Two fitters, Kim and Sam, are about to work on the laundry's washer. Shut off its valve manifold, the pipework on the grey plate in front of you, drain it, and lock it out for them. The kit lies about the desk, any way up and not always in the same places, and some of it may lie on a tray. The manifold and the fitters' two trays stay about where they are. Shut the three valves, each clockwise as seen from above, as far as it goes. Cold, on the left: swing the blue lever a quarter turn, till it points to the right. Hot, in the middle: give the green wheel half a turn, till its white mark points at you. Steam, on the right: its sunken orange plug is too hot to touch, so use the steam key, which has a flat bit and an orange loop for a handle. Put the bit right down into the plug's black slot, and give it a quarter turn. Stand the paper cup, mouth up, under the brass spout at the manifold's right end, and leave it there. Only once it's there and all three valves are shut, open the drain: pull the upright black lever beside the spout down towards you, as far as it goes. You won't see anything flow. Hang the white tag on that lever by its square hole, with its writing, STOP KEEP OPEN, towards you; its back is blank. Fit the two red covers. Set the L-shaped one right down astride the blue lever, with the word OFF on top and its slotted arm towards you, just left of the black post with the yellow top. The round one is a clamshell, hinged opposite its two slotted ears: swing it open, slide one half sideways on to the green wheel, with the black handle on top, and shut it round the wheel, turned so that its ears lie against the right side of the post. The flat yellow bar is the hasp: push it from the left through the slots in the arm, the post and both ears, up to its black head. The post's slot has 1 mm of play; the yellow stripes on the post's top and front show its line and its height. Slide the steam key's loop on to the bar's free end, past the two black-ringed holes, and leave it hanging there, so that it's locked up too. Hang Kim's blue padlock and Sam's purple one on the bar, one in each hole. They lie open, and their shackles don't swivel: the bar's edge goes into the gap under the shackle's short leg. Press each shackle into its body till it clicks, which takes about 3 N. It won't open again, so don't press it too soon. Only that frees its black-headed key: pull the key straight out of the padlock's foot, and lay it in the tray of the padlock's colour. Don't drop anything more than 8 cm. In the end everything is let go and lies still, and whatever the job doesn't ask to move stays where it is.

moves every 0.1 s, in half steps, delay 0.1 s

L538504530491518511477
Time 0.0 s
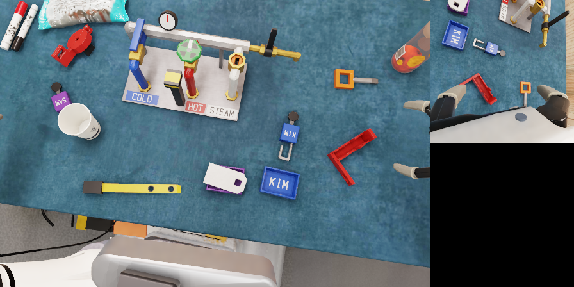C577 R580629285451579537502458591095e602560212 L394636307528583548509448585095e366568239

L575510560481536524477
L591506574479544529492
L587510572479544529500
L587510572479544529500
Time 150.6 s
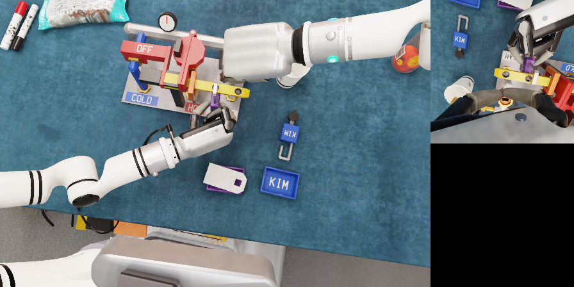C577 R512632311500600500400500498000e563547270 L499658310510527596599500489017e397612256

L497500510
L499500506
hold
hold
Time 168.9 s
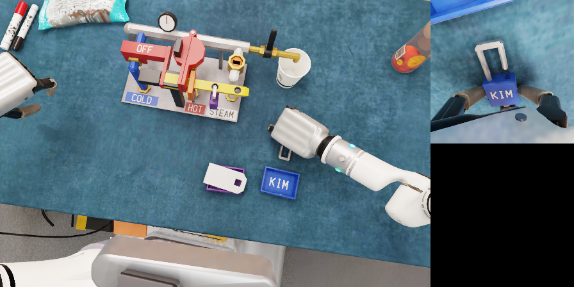C577 R544686300513597522410502544041e584588250 L415641304515598515569479569025e369549248

R500500500500500500464
R500500500500500500464
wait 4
R498474500498502502490 L545496505498518502473
R498448500496504504490 L592492509499534506473
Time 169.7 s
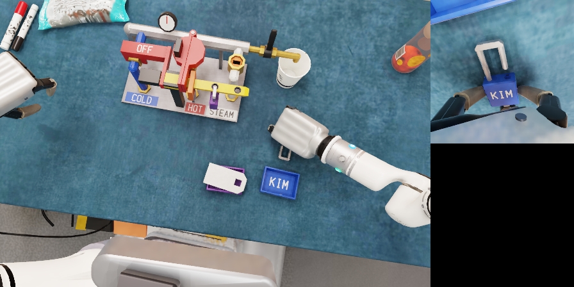C577 R544685300513597522410502544041e584587250 L417642304514598514570480568017e370549250

R483446506488518521490 L616484513499540508495
R470460505476532539490 L612486513499540508500
R464470504473536545490 L610486513499540508500
R466472506475538543490 L612488511499540508500
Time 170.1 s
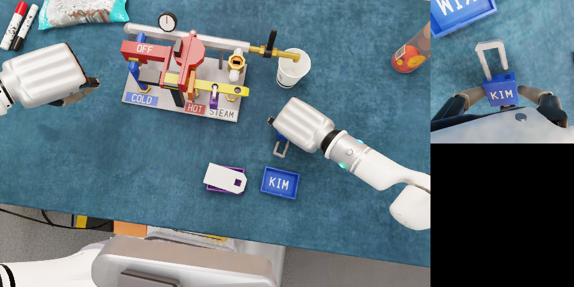C577 R540676300496600508419492558041e587581249 L439639306512599508587485547000e376545260

R464474504473538545490 L616488511499542508500
R464476502473536545490 L614488511499542508500
R464478504473536543490 L614488511501542508500
R462478502471538546490 L614490511501542508500
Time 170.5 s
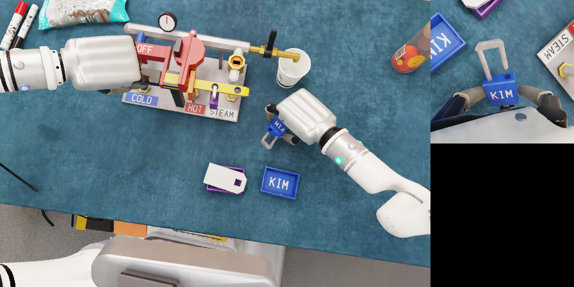C577 R534671301464593494443483580041e588583247 L462636309508600503597491521000e388543273

R464478502471538546490 L612492509499542508500
R464478500471538546490 L614490507501542508500
R462478500473538545490 L615490505501544508500
R462478500471538548490 L613492505499544508500
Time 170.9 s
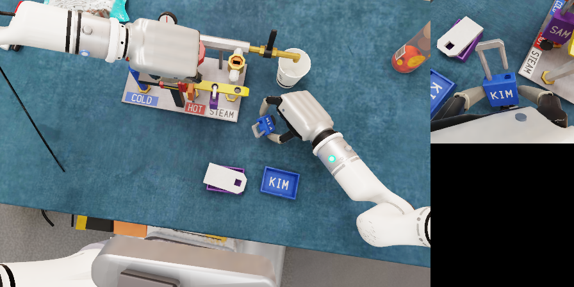C577 R527666301433574491473487595041e589585243 L485634312503600500600497493000e407542285

R462476500471536548490 L566498498501528506500
R462476502471536546490 L521504489500512502500
R460478503471538546490 L495506495
R460476503471538548490 L500502498
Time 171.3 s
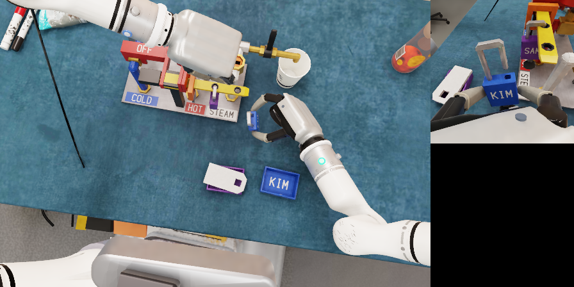C577 R519662301411546499501504600041e589590239 L496633312500600500597500478000e421544289

R454486519480528537490
R450496538487518524490
R467498526493508511490 L500502498
R489498507 L500502498
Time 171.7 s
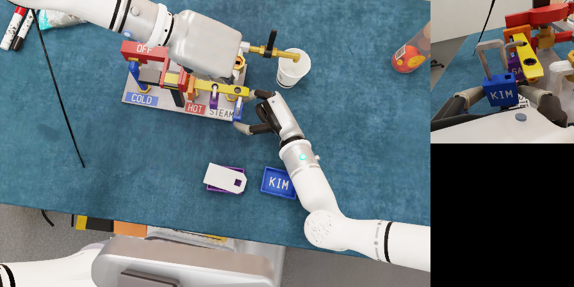C577 R511660305404526511516519597041e585596239 L496633312500600500597500478000e421544289

hold
R496498500
R496498500
R496498500
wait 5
R499498510502498502490
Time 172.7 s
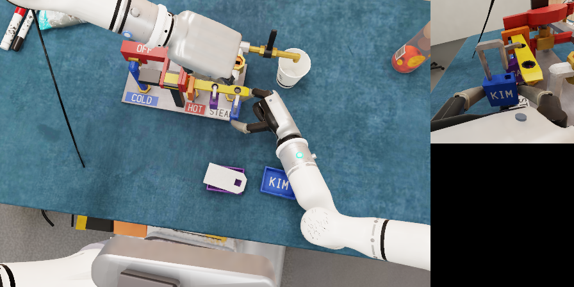C577 R510660305404526511517520597041e585597239 L496633312500600500597500478000e421545289

R500498520504494504490
R502500520
R506502515
R506502513
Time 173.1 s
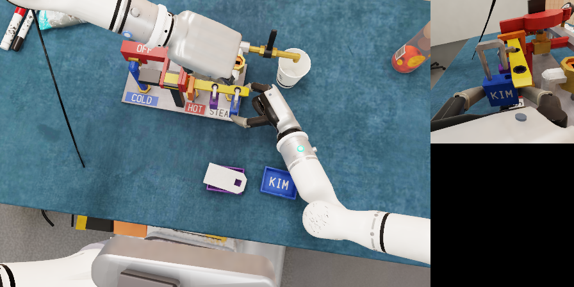C577 R510659309403524509514518597041e584596241 L496633312500600500597500478000e421545289

R506502513
R506502515
R506502515
R507502509
